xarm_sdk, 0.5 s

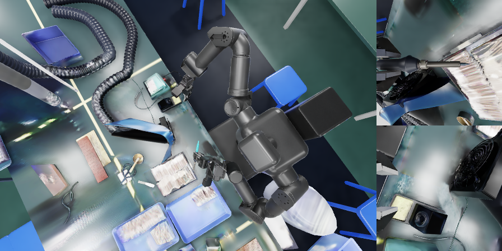R 149 -502 159, 36 12 -93, 31 -95 0, 50. L 265 -137 164, 19 -68 -71, 76 -36 55, 21. Camera 341 -102 1505, -9 -16 -98, -85 52 0
right.set_servo_cartesian([148.7, -502.4, 159.4, 180.0, -22.1, 18.2])
right.set_gripper_position(395)
left.set_servo_cartesian([264.8, -137.3, 164.2, 142.3, 26.3, 45.9])
left.set_gripper_position(166)

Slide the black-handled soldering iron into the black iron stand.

right.set_gripper_position(383)
left.set_servo_cartesian([265.7, -148.7, 163.8, 142.4, 27.1, 47.2])
left.set_gripper_position(0)
